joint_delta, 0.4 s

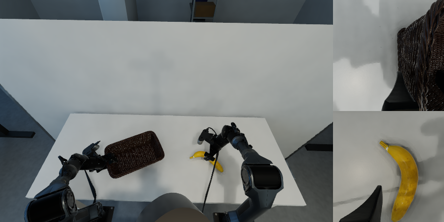R joints 2 97 -62 14 54 -65, 323 -241 91, 9 18 -98, 87 -49 -2, 100. L joints 21 77 -29 -44 44 26, 238 287 73, 35 -36 -86, 38 -79 48, 54. Camera -103 -15 902, 65 2 -76, 4 -100 1

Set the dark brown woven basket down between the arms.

L490509503491480499446
